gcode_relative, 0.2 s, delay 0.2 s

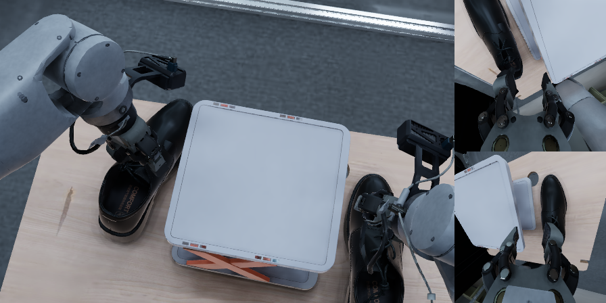R 454 -183 210, 34 22 -92, -16 -95 -28, 50. L 481 163 202, -12 -26 -96, -45 -85 29, 50. Camera 189 -7 1048, 36 6 -93, 16 -99 0

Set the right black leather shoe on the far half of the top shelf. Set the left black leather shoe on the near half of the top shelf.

T1 G91 G1 X-20.7 Y-10.0 Z-7.3 A-3.8 B-0.8 C3.0 S100.7
T2 G91 G1 X-3.2 Y13.2 Z-4.7 A4.6 B1.3 C1.2 S97.7
